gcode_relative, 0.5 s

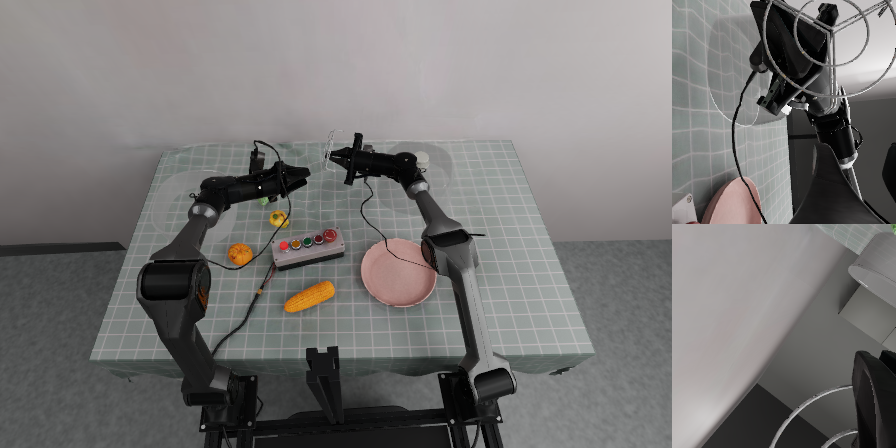R 574 34 167, 35 93 -12, -82 24 -52, 4. L 450 96 230, 42 -87 -25, -7 -31 95, 29. Camera -107 10 884, 54 1 -84, -2 -100 -2

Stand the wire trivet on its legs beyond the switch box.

T1 G91 G1 X0.0 Y0.0 Z0.0 A0.0 B0.0 C0.0 S0.0
T2 G91 G1 X15.8 Y-38.4 Z-8.6 A0.1 B-0.1 C0.1 S30.1
